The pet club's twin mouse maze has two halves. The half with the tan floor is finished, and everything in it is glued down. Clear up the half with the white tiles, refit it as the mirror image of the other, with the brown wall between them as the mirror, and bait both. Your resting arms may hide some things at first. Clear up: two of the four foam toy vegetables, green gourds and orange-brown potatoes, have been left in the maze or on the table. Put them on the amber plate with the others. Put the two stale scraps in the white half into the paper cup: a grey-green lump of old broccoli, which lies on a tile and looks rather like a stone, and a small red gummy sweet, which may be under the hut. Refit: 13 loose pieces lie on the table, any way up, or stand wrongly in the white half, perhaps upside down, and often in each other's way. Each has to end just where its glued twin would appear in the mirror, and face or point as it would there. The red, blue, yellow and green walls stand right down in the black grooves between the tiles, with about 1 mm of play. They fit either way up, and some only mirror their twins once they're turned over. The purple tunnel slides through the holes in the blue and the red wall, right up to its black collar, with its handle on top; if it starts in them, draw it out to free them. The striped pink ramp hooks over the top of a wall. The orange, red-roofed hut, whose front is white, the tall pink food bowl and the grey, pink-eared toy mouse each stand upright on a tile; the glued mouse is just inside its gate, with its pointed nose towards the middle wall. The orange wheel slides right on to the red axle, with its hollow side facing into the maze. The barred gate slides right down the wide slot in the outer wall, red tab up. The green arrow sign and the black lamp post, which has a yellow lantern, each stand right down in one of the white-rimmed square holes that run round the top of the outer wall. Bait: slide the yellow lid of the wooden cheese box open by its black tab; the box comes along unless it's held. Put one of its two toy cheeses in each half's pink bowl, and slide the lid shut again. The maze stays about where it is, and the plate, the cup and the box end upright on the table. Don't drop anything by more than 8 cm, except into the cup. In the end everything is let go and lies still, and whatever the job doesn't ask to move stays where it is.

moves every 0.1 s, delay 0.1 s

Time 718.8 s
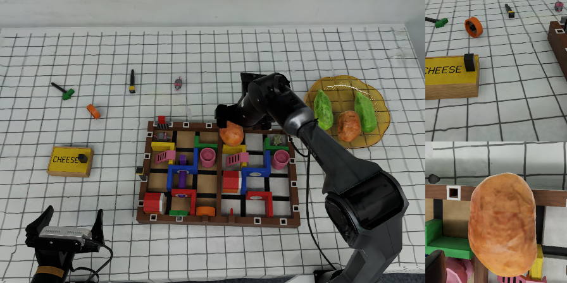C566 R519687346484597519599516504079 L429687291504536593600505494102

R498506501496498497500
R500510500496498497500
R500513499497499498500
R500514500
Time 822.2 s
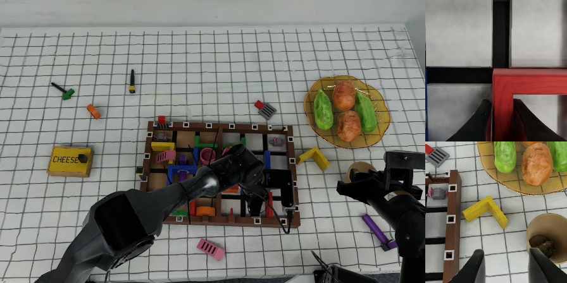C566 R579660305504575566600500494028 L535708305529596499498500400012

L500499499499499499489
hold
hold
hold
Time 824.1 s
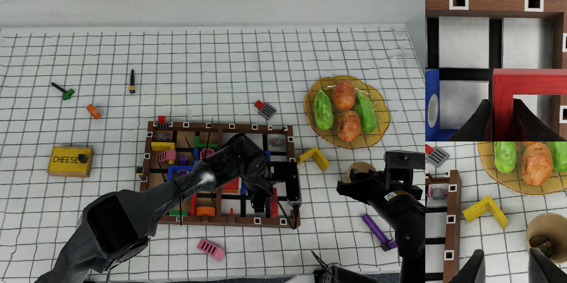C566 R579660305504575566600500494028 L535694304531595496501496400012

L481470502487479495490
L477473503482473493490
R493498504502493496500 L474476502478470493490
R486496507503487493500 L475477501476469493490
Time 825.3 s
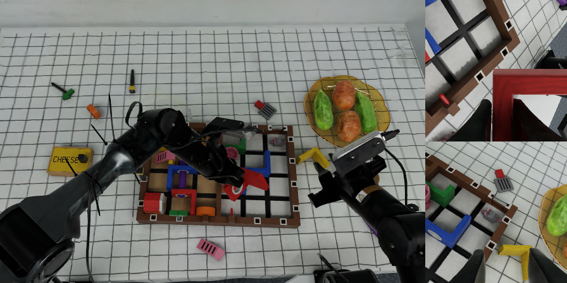C566 R555654309476563574580469552028 L516668301566572481564432464012

R452481501517468487500 L481472503475471489490
R451480497517468488500 L482472505475471489490
R449479492518468490500 L482473505475472488490
R449477489519469491500 L482473506474472488490
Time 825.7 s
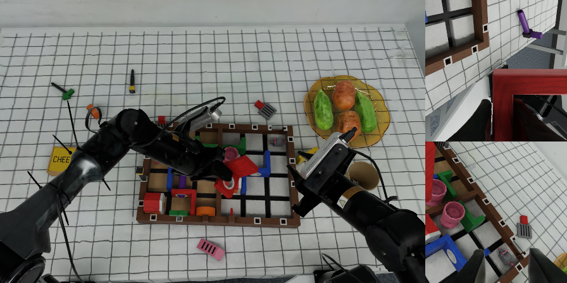C566 R537649305453554570548449571028 L510658301581557487558419511012

R449477484520469493500 L482473506474473487490
R450476480520470494500 L481474507474473486490
R459479482518475495500 L482475508474474485490
R467482484514481497500 L482476509474474484490
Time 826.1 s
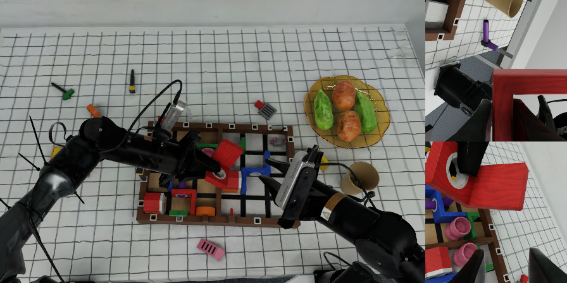C566 R524644299436545562523434572028 L505650302590543498539420545012

R481487493509489498500 L494483510478478486490
R490491499506495500500 L506489510482483488490
R495493502504498500500 L518499509489490493490
R496494502 L526505505495495497490
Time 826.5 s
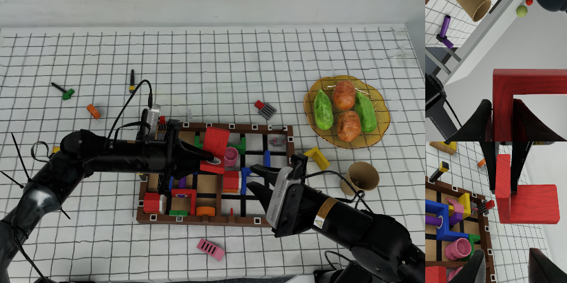C566 R520642296431543559515429568028 L505645305595530510515428567012

R496495502 L520507503
R497495503 L511507504
R497496502 L504504504
R498496502 L502503504
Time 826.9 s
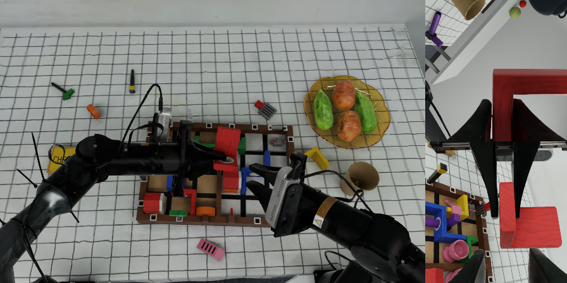C566 R519641297431542559515428568028 L510646305595529512514429569012

R499498501 L502503503
L502503503
L501502502
hold
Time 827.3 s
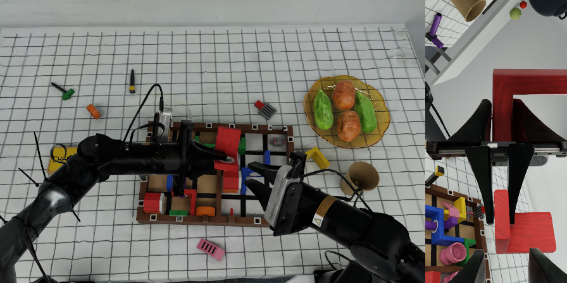C566 R519641297431541559515428568028 L510647306595530511514429569012

hold
hold
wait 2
R494504505
R489507509
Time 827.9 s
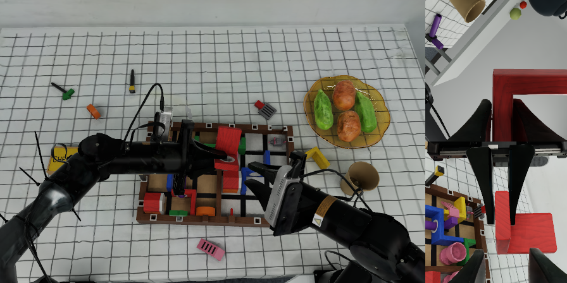C566 R518641298431541559515428568028 L510647306595530511514429569012

R485509513
R484511515
R484511515
R485512513
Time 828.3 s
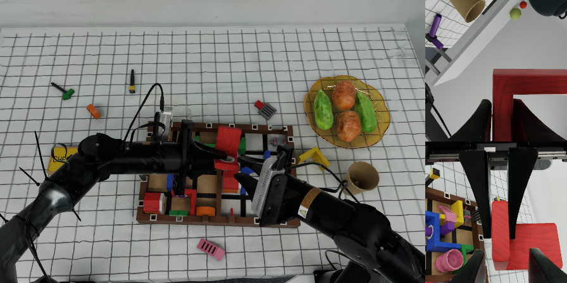C566 R513644302431541559516428568028 L510647306595530511514429569012

R490509508
R496505504
R500504501
R501503499
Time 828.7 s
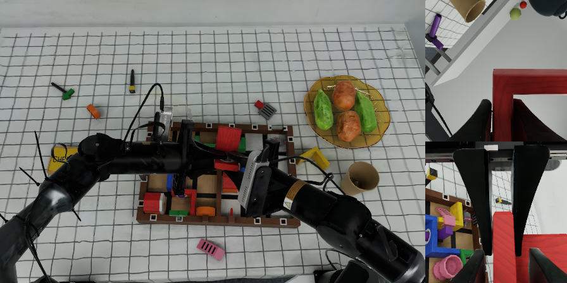C566 R510646304431542559515428568028 L510647306595530511514429569012

R501503499500499500472
R501503499500499500472
R500503499500499500486
R501502499499500500489
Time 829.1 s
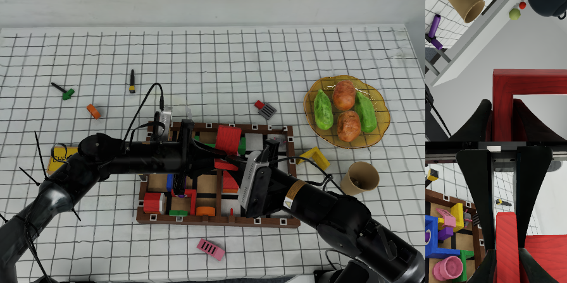C566 R510646304430542559514428568012 L510647306595530512514429569012

R501502499499500500489
R501502499499500500489
R501502499
hold
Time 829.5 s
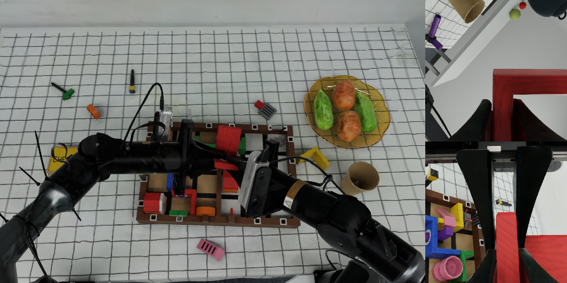C566 R510646304430542559515428568012 L510647306595530512514429569012

hold
hold
L500499500500500500514
L500499500500500500512
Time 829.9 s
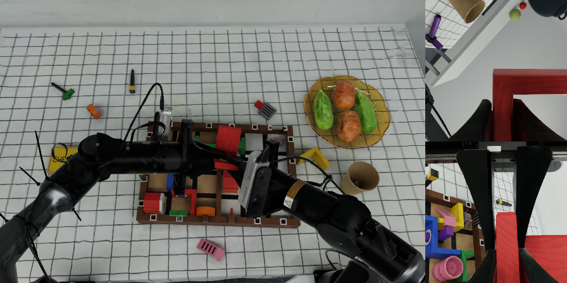C566 R510646304430542559515428568012 L510647306595530512514429569013

L500500500500500500509
R500497500
R499495501
R499496501
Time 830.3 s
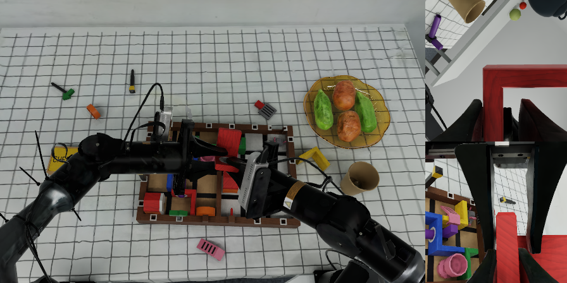C566 R511648304431543558514429569012 L510647306595530512514429569023

R500496501 L492497499
R500496501 L483495498
R499496501 L478493497
R500497500 L476494497
L484497498
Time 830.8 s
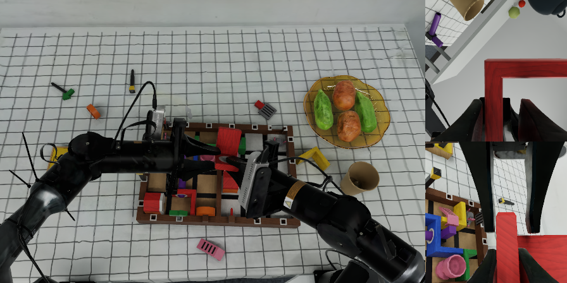C566 R510647304431542558514429569012 L504644306595529512513428568023

L491500498
L496503498
L498503498
L498503498
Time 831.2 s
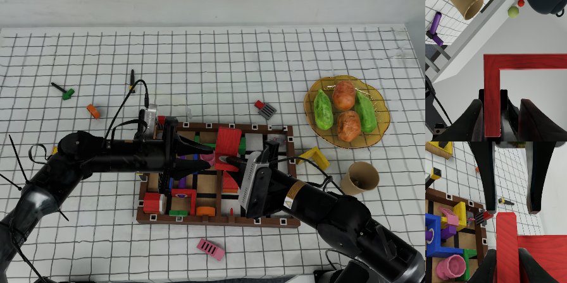C566 R510647304431542558514429569012 L503644305595529511514429569023

L498502499
hold
hold
hold
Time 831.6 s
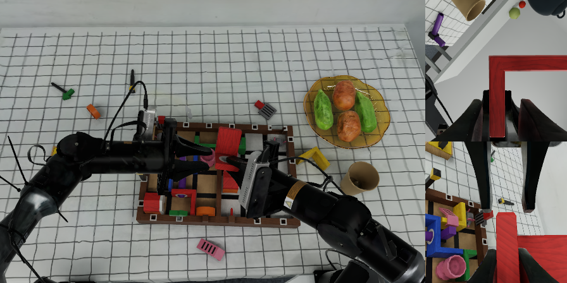C566 R510647304431542558515429569012 L502645305595530512514429569023

hold
R503507503494504502490 L492504499506501505500
R506514506487508504490 L484507498512501509500
R510523509478514506490 L473513497519502516500
R513531511472518508490 L465517497524502521500
R514536511467521510490 L458519498527502524500
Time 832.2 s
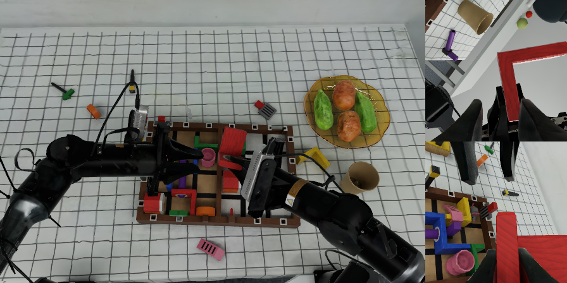C566 R513650306435548559527442577012 L495648304590541516526422557023

R514537510466522510490 L454520500528502526500
R514538507466523511490 L451519502527502527500
R514536505467523511490 L449519504526501528500
R514535504467524511490 L447517504525501529500
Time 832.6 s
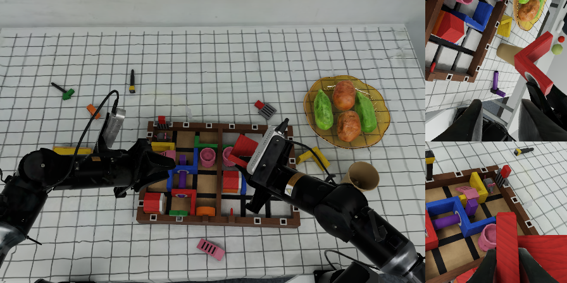C566 R519661309444563554555479581012 L478654302573561530554421530023

R514535502467524511490 L445515504524501530500
R514534500468525512490 L442512504523501531500
R513532499468525512490 L440510504522500532500
R513532498468526512490 L439507502520499533500
